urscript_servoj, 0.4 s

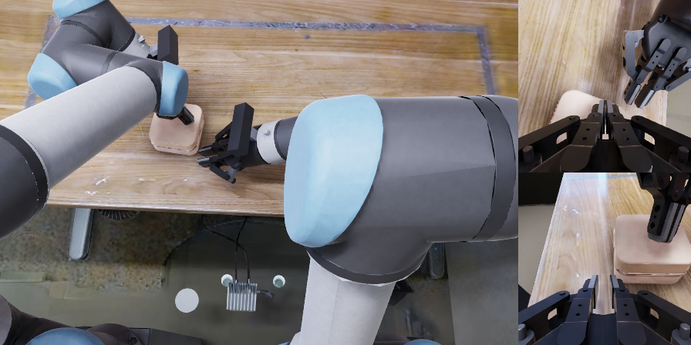R joints -177 -65 138 -174 -39 -77, 401 97 42, 7 78 -62, 100 -10 -1, 15. L joints -194 -74 116 -125 -122 64, 468 142 90, -23 -48 -84, -93 -16 34, 1. Camera 39 -10 889, 36 0 -93, 3 -100 1
servoj([-3.0910, -1.1258, 2.4159, -3.0387, -0.6779, -1.3362]) # right
rq_move(211) # right
servoj([-3.3792, -1.2845, 2.0274, -2.1843, -2.1210, 1.1204]) # left
rq_move(251) # left

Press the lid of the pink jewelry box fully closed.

servoj([-3.1040, -1.1906, 2.4197, -2.9615, -0.6759, -1.3568]) # right
rq_move(91) # right
servoj([-3.3738, -1.3118, 2.0049, -2.1309, -2.1185, 1.1265]) # left
rq_move(132) # left
